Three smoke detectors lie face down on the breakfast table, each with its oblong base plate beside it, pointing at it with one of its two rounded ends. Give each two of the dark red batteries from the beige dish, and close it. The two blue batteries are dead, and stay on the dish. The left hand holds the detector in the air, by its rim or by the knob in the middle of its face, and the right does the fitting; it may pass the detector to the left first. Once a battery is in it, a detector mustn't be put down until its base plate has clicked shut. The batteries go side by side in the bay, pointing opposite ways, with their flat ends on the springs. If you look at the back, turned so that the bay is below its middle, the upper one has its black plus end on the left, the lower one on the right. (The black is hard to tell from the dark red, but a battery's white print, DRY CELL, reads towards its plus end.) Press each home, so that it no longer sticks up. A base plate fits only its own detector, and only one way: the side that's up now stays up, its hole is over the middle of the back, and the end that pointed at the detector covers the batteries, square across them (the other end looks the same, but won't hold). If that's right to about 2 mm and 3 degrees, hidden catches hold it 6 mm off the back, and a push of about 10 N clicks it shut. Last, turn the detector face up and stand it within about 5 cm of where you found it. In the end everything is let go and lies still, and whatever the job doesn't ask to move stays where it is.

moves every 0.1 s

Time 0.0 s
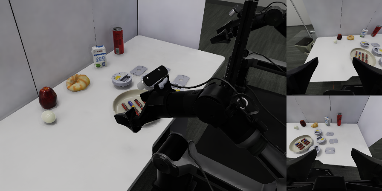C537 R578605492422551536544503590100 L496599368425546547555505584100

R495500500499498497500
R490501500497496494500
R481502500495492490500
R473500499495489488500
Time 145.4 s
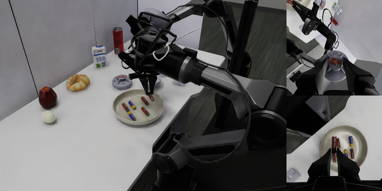C537 R509639440508593464404497472013 L508568418500517599426434512043

R508426497480541492490
R511431498479542490490
R516431500479542490490
R519430503480542489490
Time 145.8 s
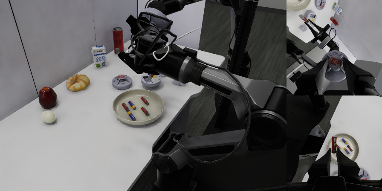C537 R512616439493583445402505521013 L508568418500517599426434512043

R522425504480542490490
R523422505479542491490
R522420503476540490490
R520418501473538491490
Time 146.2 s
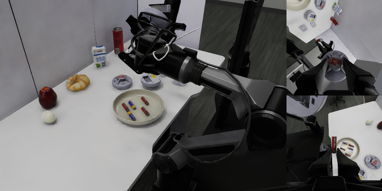C537 R519591440471570435424524560013 L508568418500517599426434512043

R518423495471534490490
R516428491470530490490
R507443483472524492490
R498455477475519494490
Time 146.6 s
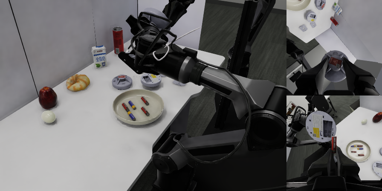C537 R523571437456554428451553569013 L508568418500517599426434512043

R492474475484512498490
R490488477491507500490
R493494486496503501490
R495497494
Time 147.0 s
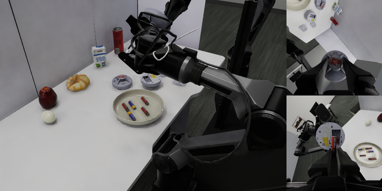C537 R521566430452547426457561567013 L508568418500517599426434512043

R496500499
R497499500
R497499500
R497499500
R497499500
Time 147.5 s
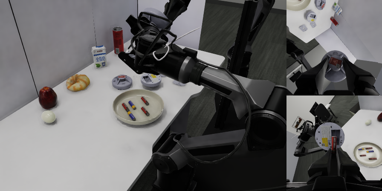C537 R521566430452547426458562567013 L508568418500517599426434512043

R498498500
R499498500
R500498500
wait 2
R499500499501498502490
R499501498501496503490
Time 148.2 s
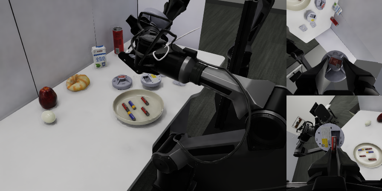C537 R520566429451547426457561567013 L508568418500517599426434512043

R497501496502494500490
R496501494503494497490
R494504491502495496490
R494509489502497496490
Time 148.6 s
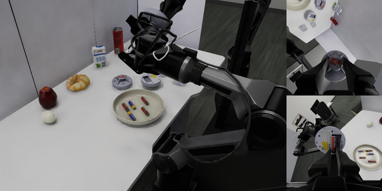C537 R517566428455548425454560566013 L508568418500517599426434512043

R494506492501498497490
R494501495
R490492500
R488486503
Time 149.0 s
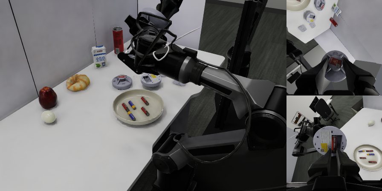C537 R515566426457550425454560566013 L507568418498517599425435509043

R489485503 L503500500
R490484503 L505500500
R492486502498502503490 L506501500500503500490
R493488501497504504490 L506502500499504500490
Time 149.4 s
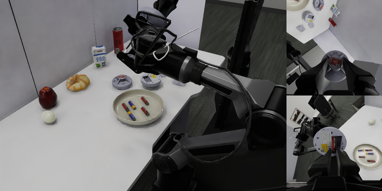C537 R514565426461553425454560566013 L506567418496516599425435508043

R492490500494507508490 L506502500499504501490
R491491498492510511490 L506502500499503501490
R490491498492511512490 L505502500
R489491499493510511490 L505501500
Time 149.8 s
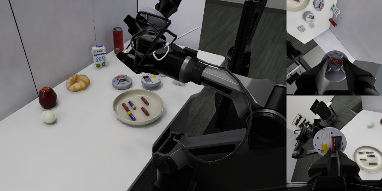C537 R514566426454547425454560566013 L506567418497517599425434509043

R490490500494508509490 L504501500
R490489501495506507490 L504501500
R491489502496505505490 L505501500
R492488502497504505490 L505501500
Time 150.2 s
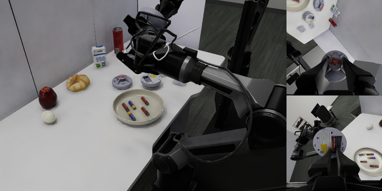C537 R513566425451544425454560566013 L506567418497517599425434508043

R492489502497504505490 L505501501
R492489502497504505490 L505501501
R498495500497504504490 L505501500
R504501498497504503490 L505501500
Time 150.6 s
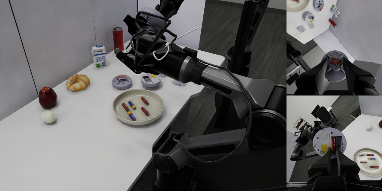C537 R513566425449543426454560566013 L506567418497517599425434509043

R505503498497503503490 L505501500
R506505498498502502490 L504501500
R504504499
R503502499
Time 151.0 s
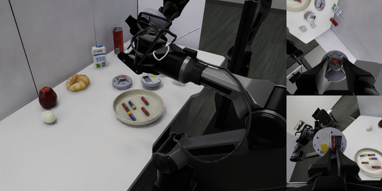C537 R515568425446540426455560566013 L507568418499518598426434511043

L499498500
L499498500
L499498500
L499498500
L499498500
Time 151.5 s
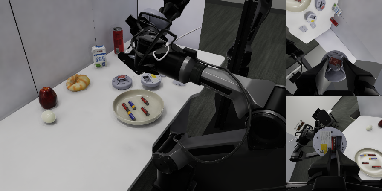C537 R515568425446540426455560566013 L508568418499518598426434512043

L498498500
L498499500
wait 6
R500500500500500500514
R501500500500500500509
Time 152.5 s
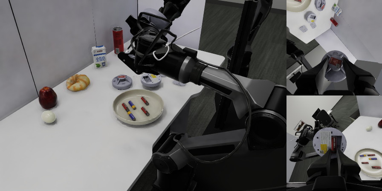C537 R515567425445540426454560566018 L508568418500518598426434512043

R501500499500500500506
R502502499 L496498500
R502503499 L495498500
R502503499 L495498500
R507498507501498496500 L495498500
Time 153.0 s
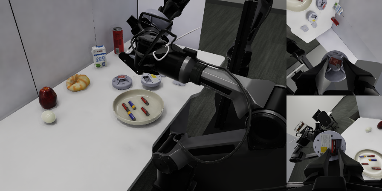C537 R515567425445539426454560566022 L509569418502518598426434513043

R511493514502497494500 L496498500
R511491516502497495500 L495498500
R507491516502498497500 L495499500
R502494511 L496500500
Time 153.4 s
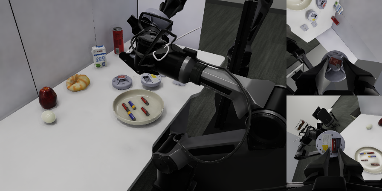C537 R517564428449541425455562565022 L509568418502518598426434513043

R501496507 L496500500
R499499504 L496499500
R499502502 L496500500
R497504500502500499478 L497500500
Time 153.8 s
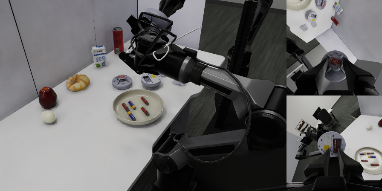C537 R517563428449541425455562565015 L509568418501518598426434513043

R496505499502500499478
R494506496502500500493
R492507494
R487511492
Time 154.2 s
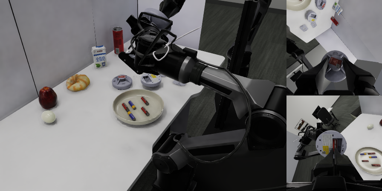C537 R515565426449542425455562565000 L508568418501518598426434512043

R484515491
R483517493
R485518494 L502499500
R490516494 L506498501501503499490
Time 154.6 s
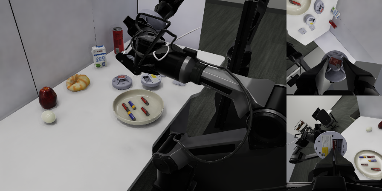C537 R511566425446541426454560566000 L505569417495519598426433509043

R495515494 L509498501501504498490
R497515494501499497500 L511498501501505498490
R498515494501499497500 L512497501501505498490
R508504502501498496500 L512497501501505498490
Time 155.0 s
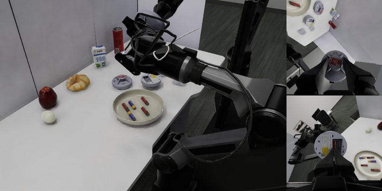C537 R510566425446540426454560566000 L504569417494519598426433509043

R520493510501498496500 L512497501501506498490
R524494519504497496500 L512497501502506498490
R524495527507496498500 L509497501501504498490
R517516530518492501514
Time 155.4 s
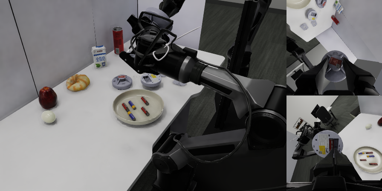C537 R516566429450545426455559567002 L510567418503517599425435513043

R512537529527488503507 L495502500
R507559524536481503500 L493503500499497501490
R502574522540477502500 L493503500499497501490
R499585520541474500505 L494503500
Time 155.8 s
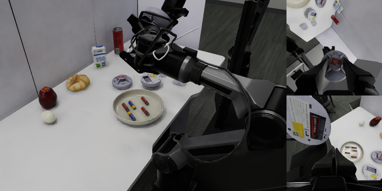C537 R517583436461568438438531572006 L509567418502517599425435513043

R499586519541471499505 L496503500
R498585520538469498506 L498502500
R497584523536468497500 L499502500
R495582525533466496505
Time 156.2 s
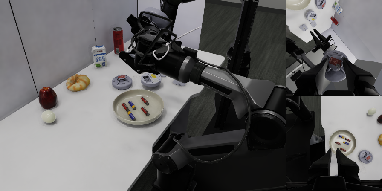C537 R515611441479589460415504553013 L509568418501517599425434512043

R493579525531465496500
R493566522529463497505
R492552518529461500500
R490537513528460502505
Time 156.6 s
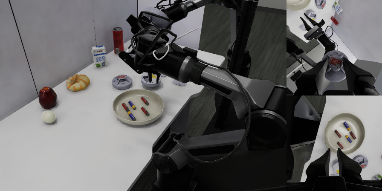C537 R514633445495599485401497513019 L509568418501517598425434512043

R489528510529461503500
R487524507528463503505
R487523506528466503500
R488527506524471502500
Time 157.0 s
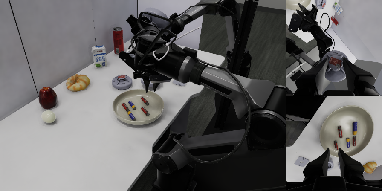C537 R510643445492599511405495469024 L509568418501517598425435512043

R489530505520476502500
R491528505513485502500
R494526506508492502500
R498516508505497501500
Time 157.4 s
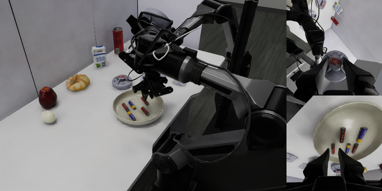C537 R508652444486597521413498452024 L509568418501517598425435512043

R500508508503499500500
R500502508
R500500508
R501500508
R501500508
